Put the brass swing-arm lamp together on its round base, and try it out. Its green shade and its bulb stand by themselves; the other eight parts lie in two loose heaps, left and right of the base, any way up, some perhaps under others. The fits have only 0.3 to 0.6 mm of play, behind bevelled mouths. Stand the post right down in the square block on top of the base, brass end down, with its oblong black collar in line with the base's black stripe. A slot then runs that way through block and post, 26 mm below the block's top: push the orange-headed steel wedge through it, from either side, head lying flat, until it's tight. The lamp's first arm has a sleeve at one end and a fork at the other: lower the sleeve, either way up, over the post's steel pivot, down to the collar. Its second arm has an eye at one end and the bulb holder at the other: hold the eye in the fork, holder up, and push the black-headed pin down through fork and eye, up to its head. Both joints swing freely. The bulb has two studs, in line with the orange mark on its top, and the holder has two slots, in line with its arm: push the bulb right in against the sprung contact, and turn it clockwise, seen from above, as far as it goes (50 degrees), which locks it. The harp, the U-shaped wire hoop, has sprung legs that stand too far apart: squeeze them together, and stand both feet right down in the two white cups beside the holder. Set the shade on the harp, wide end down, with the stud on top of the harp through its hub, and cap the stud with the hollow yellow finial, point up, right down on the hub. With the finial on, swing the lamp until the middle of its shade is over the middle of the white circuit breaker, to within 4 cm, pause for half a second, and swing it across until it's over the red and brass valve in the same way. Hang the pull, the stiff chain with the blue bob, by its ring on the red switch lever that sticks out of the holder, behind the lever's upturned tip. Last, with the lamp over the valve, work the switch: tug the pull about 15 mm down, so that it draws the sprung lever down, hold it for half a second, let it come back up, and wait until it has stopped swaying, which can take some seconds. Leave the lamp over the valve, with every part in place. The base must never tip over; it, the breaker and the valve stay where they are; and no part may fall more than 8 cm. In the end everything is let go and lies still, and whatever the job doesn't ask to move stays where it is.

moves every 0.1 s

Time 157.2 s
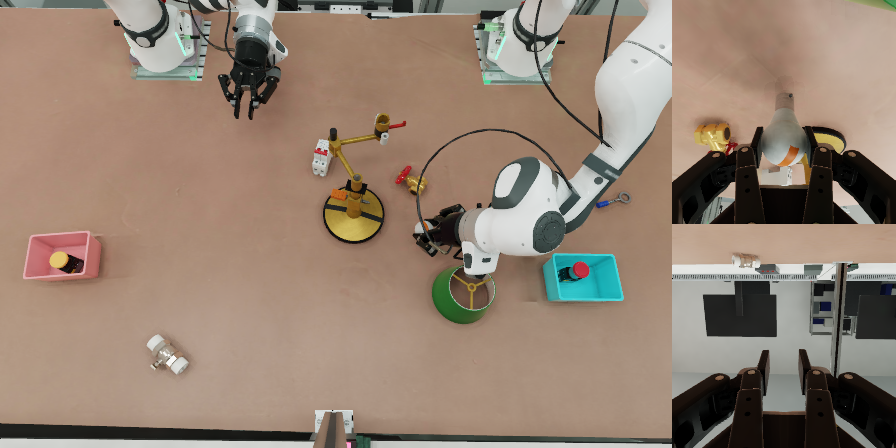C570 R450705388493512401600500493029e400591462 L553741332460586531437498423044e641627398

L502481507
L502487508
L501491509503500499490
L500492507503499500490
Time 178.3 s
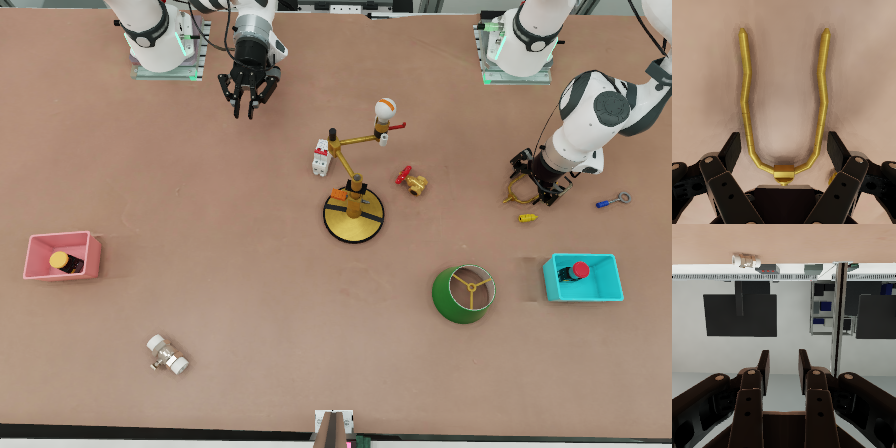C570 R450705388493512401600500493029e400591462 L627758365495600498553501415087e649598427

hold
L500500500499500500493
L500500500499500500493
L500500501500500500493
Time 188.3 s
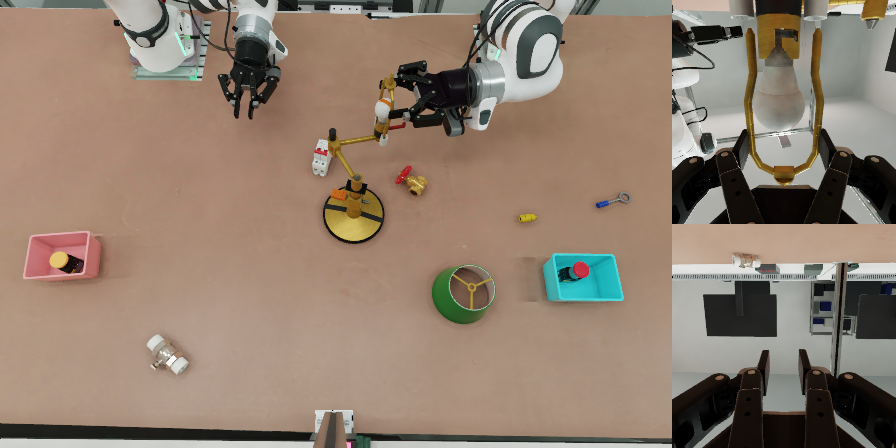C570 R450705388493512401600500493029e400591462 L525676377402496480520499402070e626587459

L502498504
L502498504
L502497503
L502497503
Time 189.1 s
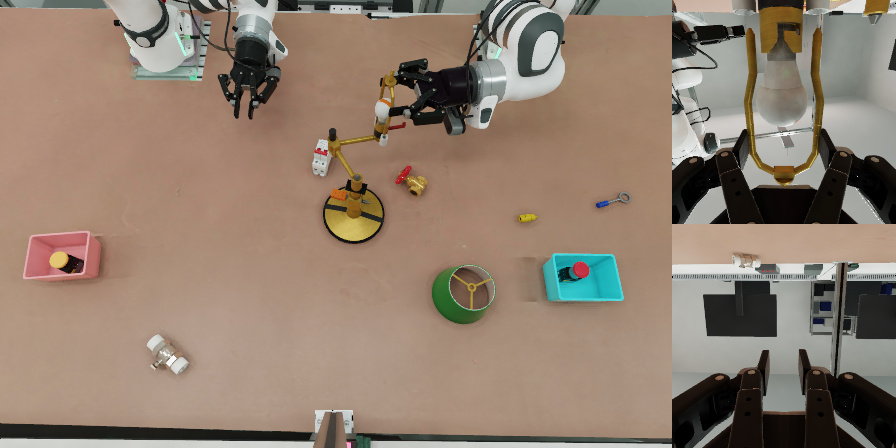C570 R450705388493512401600500493029e400591462 L525675378402496481519498402070e626587461

L501502501
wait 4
L500502499
L500505500
L500505500
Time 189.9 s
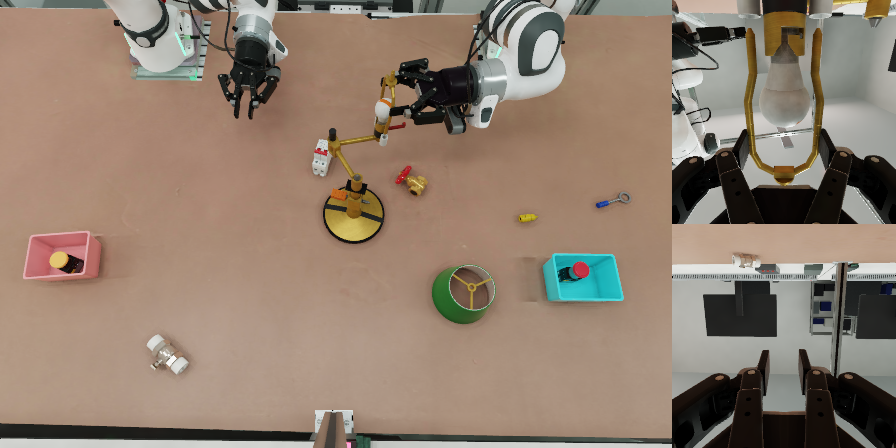C570 R450705388493512401600500493029e400591462 L526676379402497481519498402070e626586461

L500504499
L500503499
L499503499
L499502499
L499502498
L499502498
L499502498
L499502498
L499502498
L499502498
L499501498
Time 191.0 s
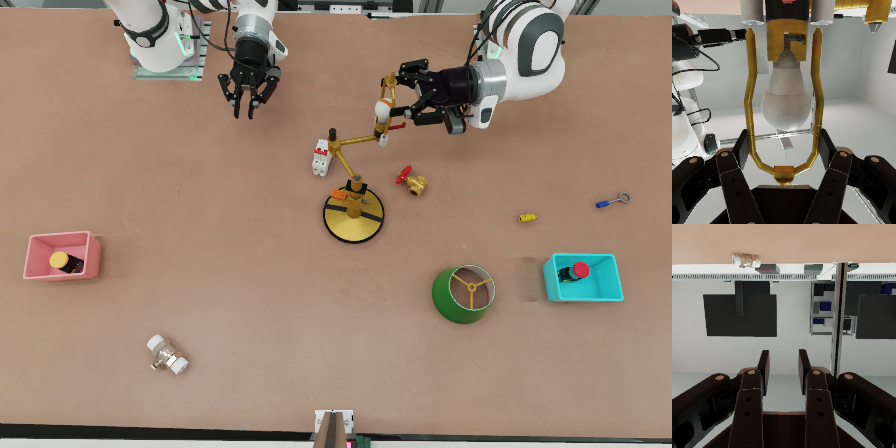C570 R450705388493512401600500493029e400591462 L526677379402497481519499402070e626587461

hold
L499499498
L499498498
L499498499
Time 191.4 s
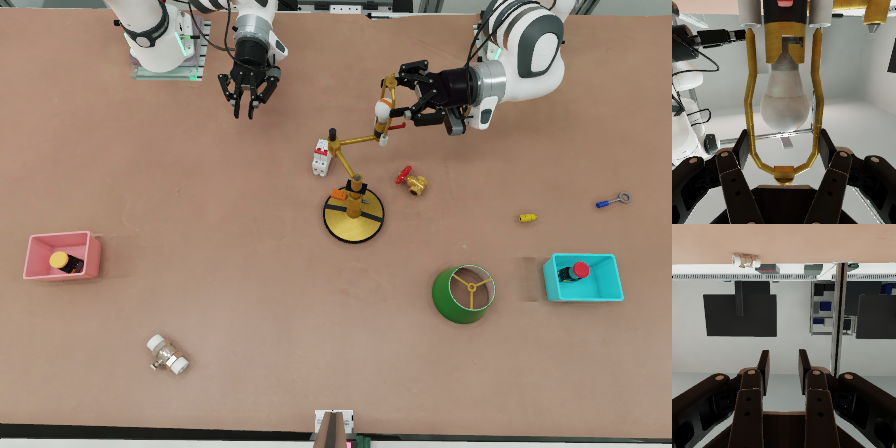C570 R450705388493512401600500493029e400591462 L526677378402497481519498402070e626587460

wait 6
L500502500
L500504500
L500506500
L500507499501499500490
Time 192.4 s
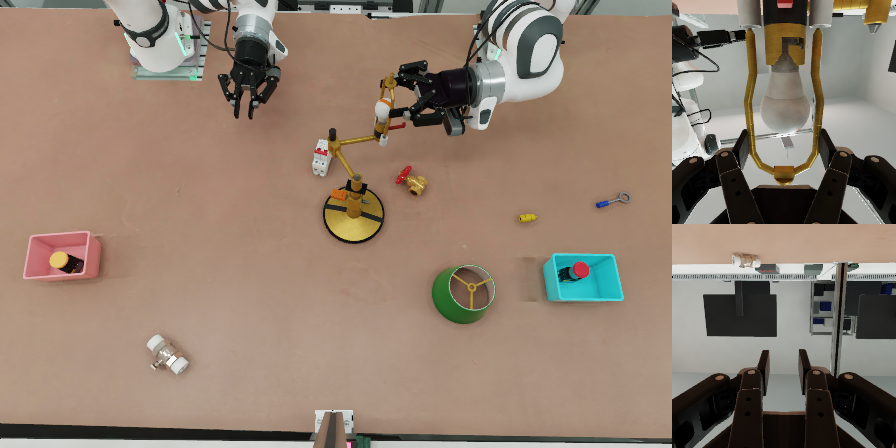C570 R450705388493512401600500493029e400591462 L525677379402497481519498402070e626587459

L500507499
L500507499
L499507498501499499490
L498509498
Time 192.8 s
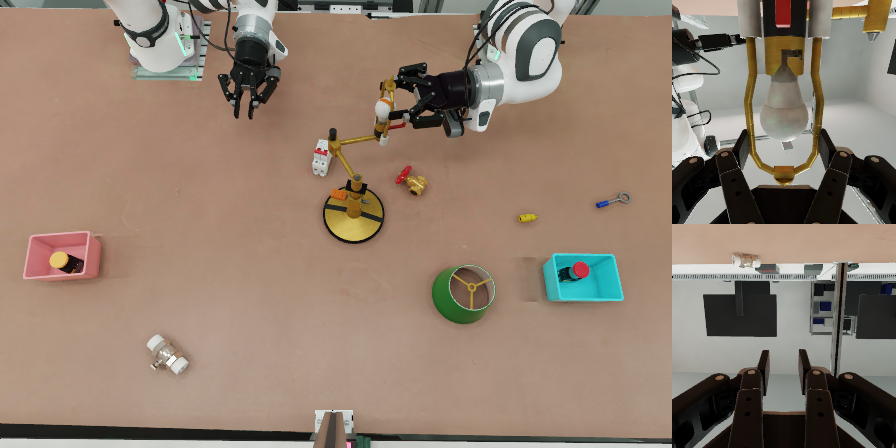C570 R450705388493512401600500493029e400591462 L525679379402497481519499402070e626587457

L498509498
L498512499
L499514499
L499513499
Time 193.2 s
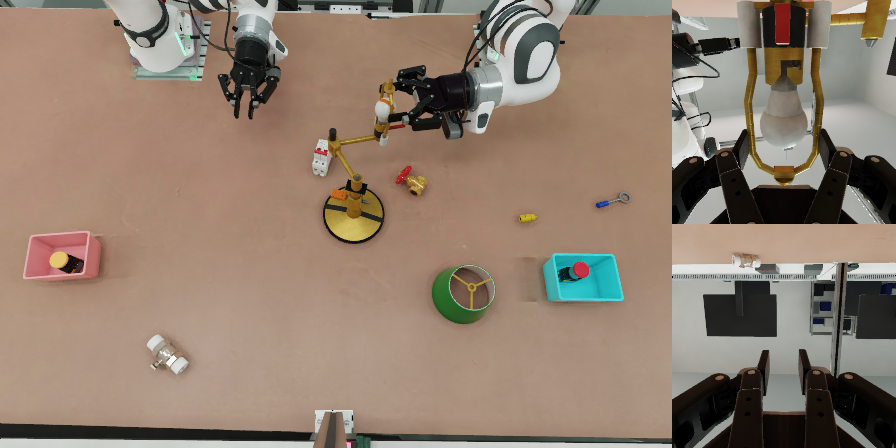C570 R450705388493512401600500493029e400591462 L525681378402497481519499402070e626587455

L499512500
L500511500501500499490
L501510501
L501510502
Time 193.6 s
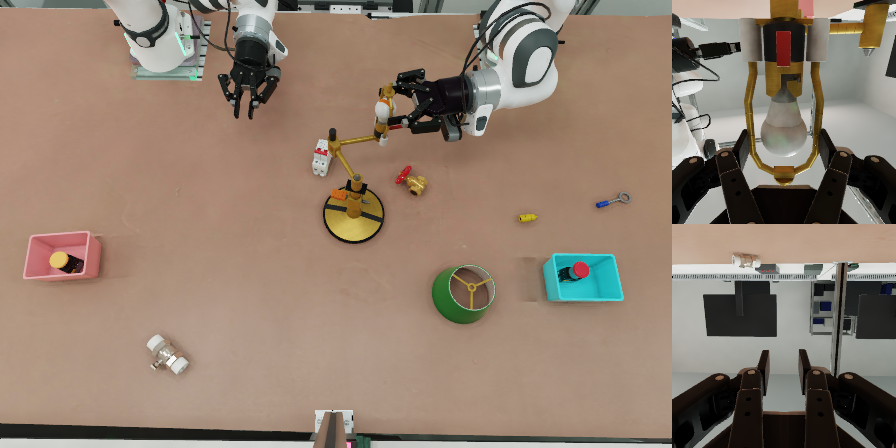C570 R450705388493512401600500493029e400591462 L525683378402497481519499402070e626588453

L502513503501500498490
L502515504
L501515503502500495490
L499515503503500493490
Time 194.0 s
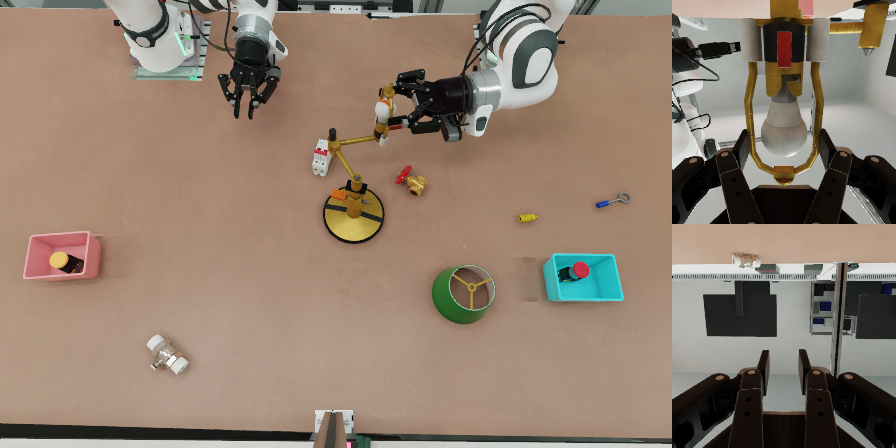C570 R450705388493512401600500493029e400591462 L525683378402497481519499402070e626588452

L502515504502500497490
L505515505501500501490
L507515505501500503490
L506515505501500501490
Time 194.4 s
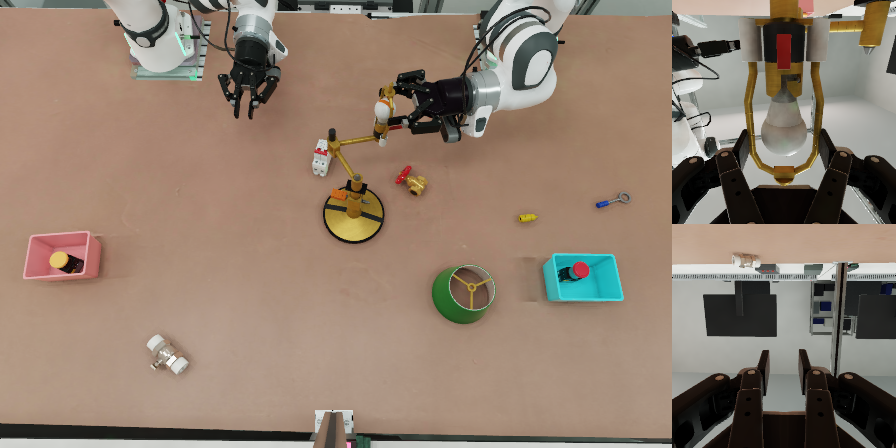C570 R450705388493512401600500493029e400591462 L525683378402494481519498402070e626588451

L503515504502500498490
L502515504502500495490
L501515504503500493490
L501515504503500493490
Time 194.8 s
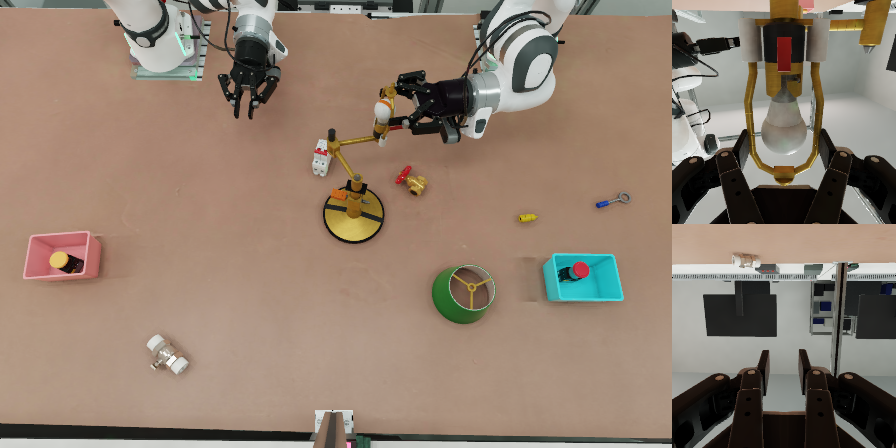C570 R450705388493512401600500493029e400591462 L526683378402493481520499402070e626589450

L501515504503500493490
L501515504503500493490
L502515505503500493490
L502515505503500494490
L502515505503500494490
L502515505503500494490
L502515505503500494490
L501507502501500497490
L500500500500500500490
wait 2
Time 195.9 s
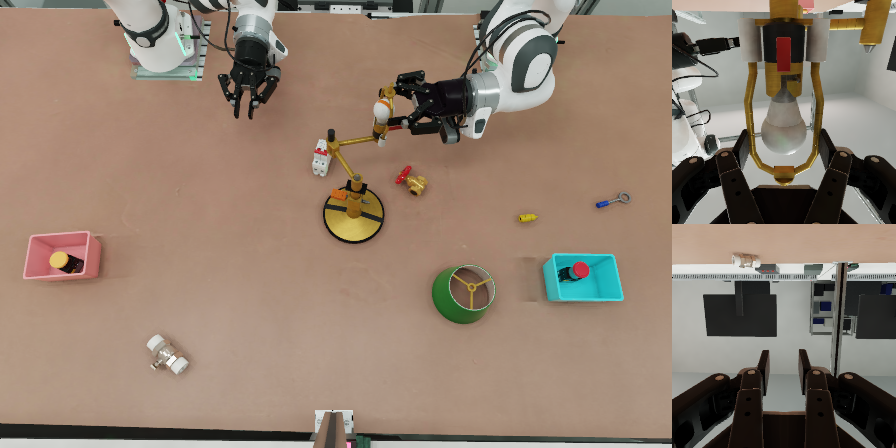C570 R450705388493512401600500493029e400591462 L525683378402493481519498402070e626589450

L500501500500500500517
L500501500500500500517
L500501500500500500517
L500501500500500500512
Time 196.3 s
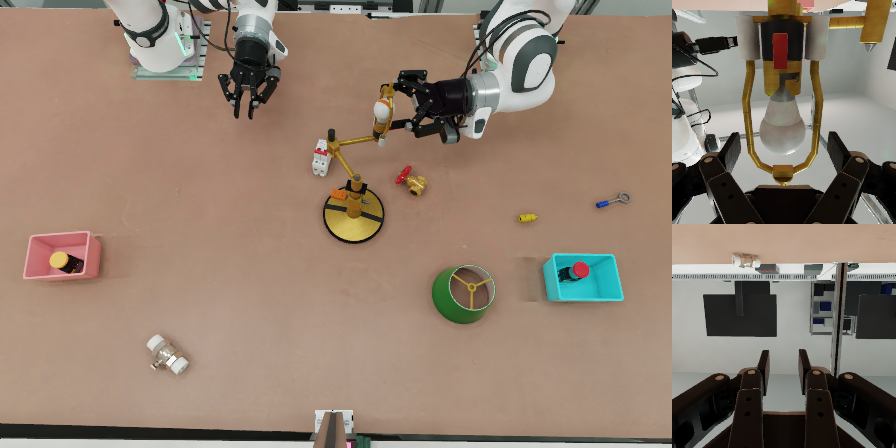C570 R450705388493512401600500493029e400591462 L525683378402493481519498402087e626589450

L501502500
L501502500
L501502500
hold
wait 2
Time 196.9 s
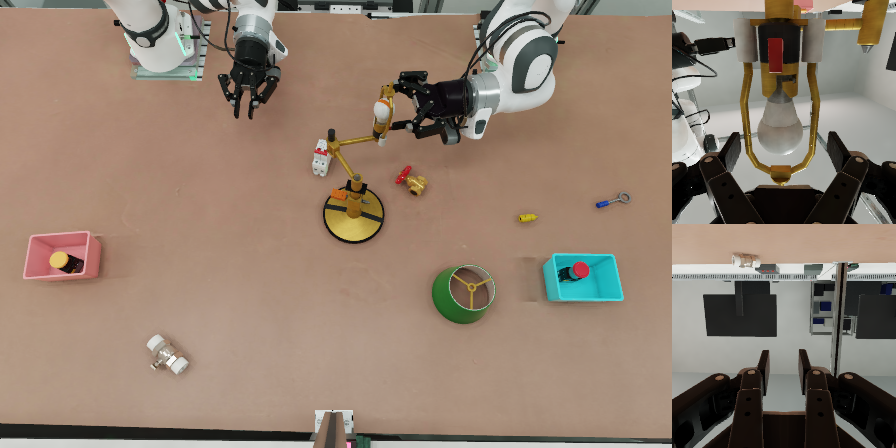C570 R450705388493512401600500493029e400591462 L526683377402493480520498402087e626589449

L499500502
L506500504
L514501505
L529503506501500498500
L542505507502501496500
L558509494506502489488
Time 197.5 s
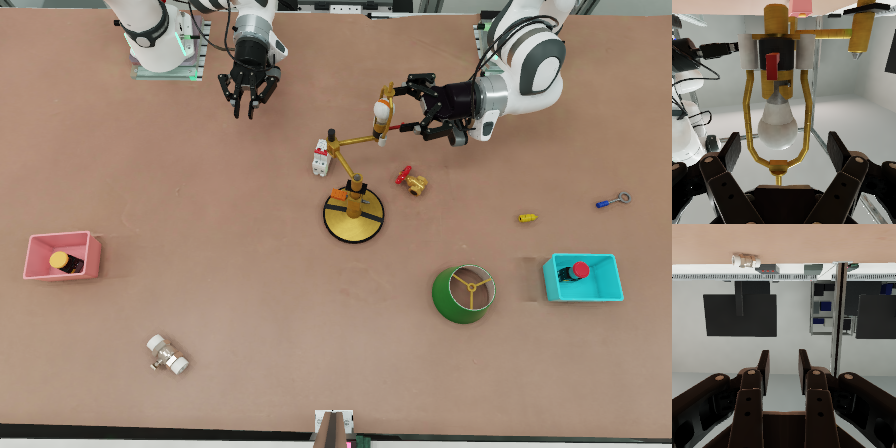C570 R450705388493512401600500493029e400591462 L532686377402495481519499402086e627588449

L570510480510502482488
L573511460513502475475
L569511447515501470487
L559511436516500468475
